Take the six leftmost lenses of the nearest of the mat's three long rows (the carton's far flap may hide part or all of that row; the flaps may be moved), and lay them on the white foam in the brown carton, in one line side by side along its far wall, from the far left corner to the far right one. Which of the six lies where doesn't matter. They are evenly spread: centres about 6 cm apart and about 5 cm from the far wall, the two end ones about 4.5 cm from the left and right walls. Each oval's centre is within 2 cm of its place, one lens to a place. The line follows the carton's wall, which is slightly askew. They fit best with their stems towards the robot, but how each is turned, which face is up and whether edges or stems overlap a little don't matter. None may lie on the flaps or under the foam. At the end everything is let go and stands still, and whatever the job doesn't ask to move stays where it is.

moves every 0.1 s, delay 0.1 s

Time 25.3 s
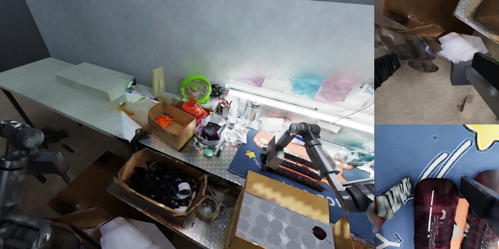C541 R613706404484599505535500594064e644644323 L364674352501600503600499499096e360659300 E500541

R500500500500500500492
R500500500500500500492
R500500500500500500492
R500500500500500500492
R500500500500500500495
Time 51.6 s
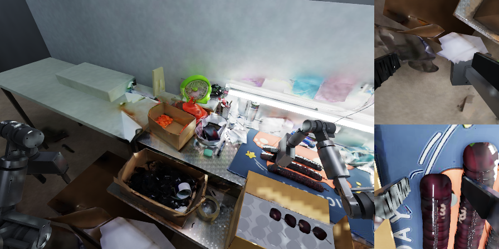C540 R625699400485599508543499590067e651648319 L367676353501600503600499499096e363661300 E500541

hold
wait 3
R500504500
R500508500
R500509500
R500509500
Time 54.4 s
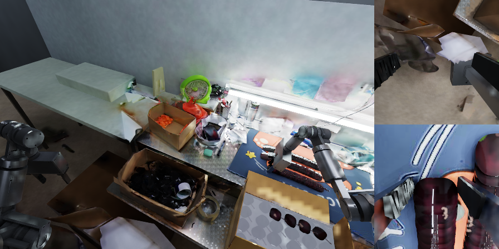C540 R625708400484598507542500591057e650649317 L367676353501600503600499499096e363661300 E500541

R499489501
R499487501
R499492501
hold
hold
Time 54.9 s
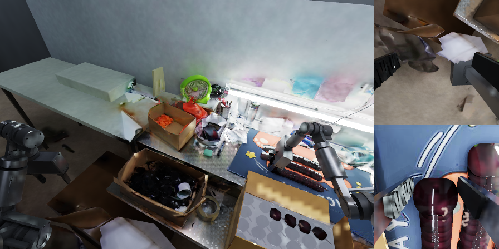C540 R624703400484598507542500591057e650649318 L367676353501600503600499499096e363661300 E500541

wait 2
R501499501501501499500e501500500
R500496502503502498500e506500497
R499492502505504498500e511501495
R496490501507505497500e516501492
R490489497508505497500e520500489
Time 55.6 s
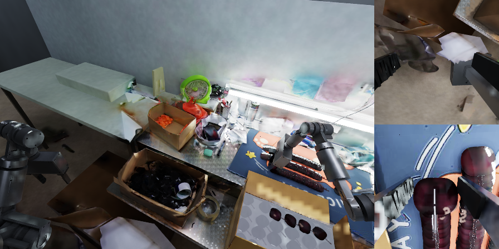C540 R623700401487598514547493588057e654649316 L367676353501600503600499499096e363661300 E500541

R484490490508505499500e524500487
R477493480507503500500e526499485
R472499468505502501500e527498484
R468505456503502503500e528497482
R466510444500500504500e529495482
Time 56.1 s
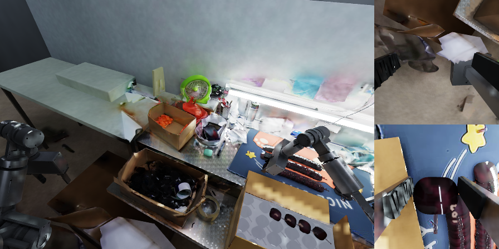C540 R610696390488595528554483583057e667648309 L367676353501600503600499499096e363661300 E500541

R469514435497499505500e527494483
R474515431494499505500e524494484
R479515431493500504500e520494487
R485513439493500503500e517494489
R491510452494500502500e513495491
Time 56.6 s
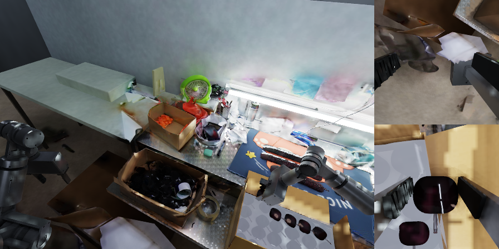C540 R595703354479596520555495583057e680645301 L367676353501600503600499499096e363661300 E500541

R496505472496500501500e507497495
R499502490e503499498
hold
hold
hold
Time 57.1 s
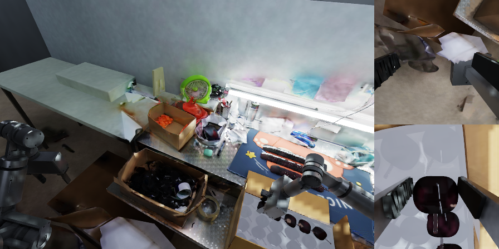C540 R593705344477596515555500584057e683644299 L367676353501600503600499499096e363661300 E500541

hold
R501504500
R501507501
R501508501
R500506500
R500504499
R500502500501500500514
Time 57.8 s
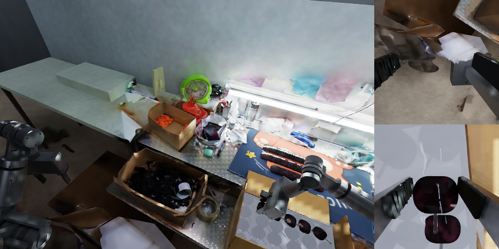C540 R594708344477596515555500583057e683644298 L367676353501600503600499499096e363661300 E500541

R500501500501500500510
Re498504495
R500499500e497505495
R499493499
R500488500
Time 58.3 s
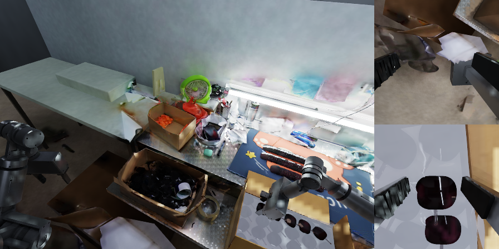C540 R594708344477596515555500583068e682645297 L367676353501600503600499499096e363661300 E500541

R500487501
R500486501
R500492501
R501498501
hold
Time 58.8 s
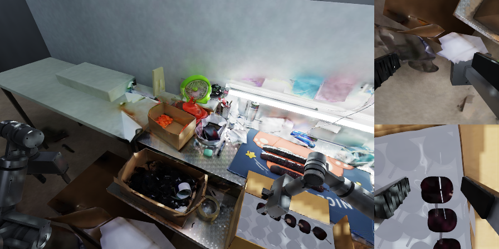C540 R594702344477596516555500584068e682644299 L367676353501600503600499499096e363661300 E500541

hold
hold
R501499505e498502500
R505498519502500499500e495502503
R511496535504500497500e492503506
R517494547504499496500e489503510
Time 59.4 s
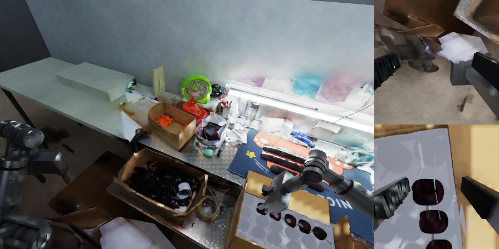C540 R596702350479596518555497584068e681645300 L367676353501600503600499499096e363661300 E500541

R522493556504499496500e486503512
R528492559503500496500e484503513
R531491557501500496500e482503515
R533492552500499496500e481502517
R532495544498498497500e481501516
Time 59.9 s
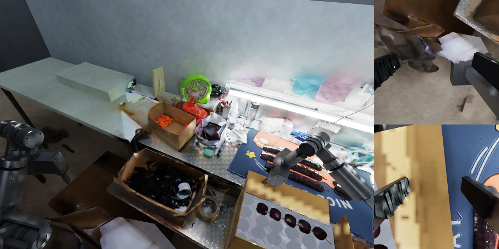C540 R610698381487597522552488584068e673646307 L367676353501600503600499499096e363661300 E500541

R531499536496497499500e481500516
R527500528495496500500e481499515
R521502519494496501500e483499514
R515504512494496502500e485498512
R511505506495496502500e488499509
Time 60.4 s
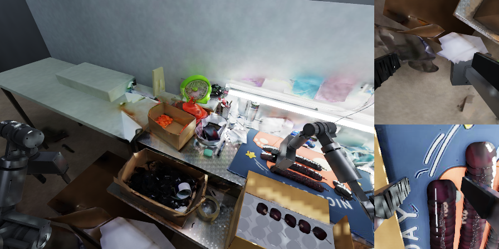C540 R625698397487598513546494589068e663645315 L367676353501600503600499499096e363661300 E500541

R507504503496497502500e491499507
R503503501497498502500e494500504
Re497500501
hold
hold
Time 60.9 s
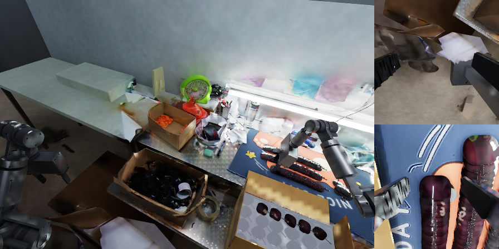C540 R628699399485599507542500591068e659645318 L367676353501600503600499499096e363661300 E500541

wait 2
R499504499
R499508499
R499510499
R499510499
R500510499
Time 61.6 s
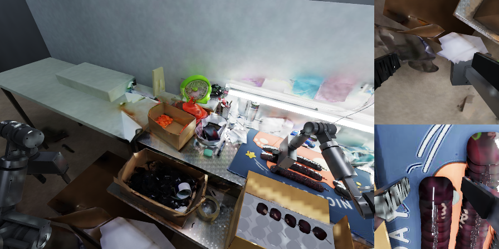C540 R628702399484599507542500591068e659646318 L367676353501600503600499499096e363661300 E500541

R500509499
R500505499
R500505500
R500507500
R500507499
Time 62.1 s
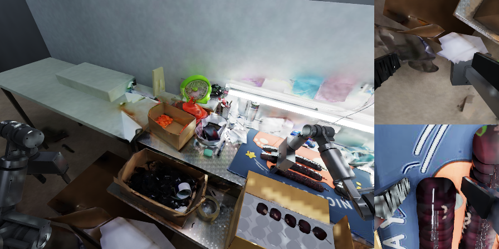C540 R628706399484599507542500591068e658646317 L367676353501600503600499499096e363661300 E500541

R500504499
R500503499
R500503500
R500502500500500500495
R500501500501500500495
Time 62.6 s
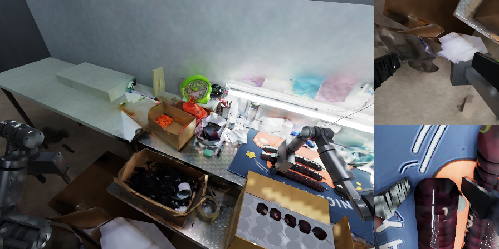C540 R628708399484599507542500591066e658647316 L367676353501600503600499499096e363661300 E500541

R500501500500500500492
R500500499500501500492
R500500500500500500492
R501501500500500500492
R500500500500500500492
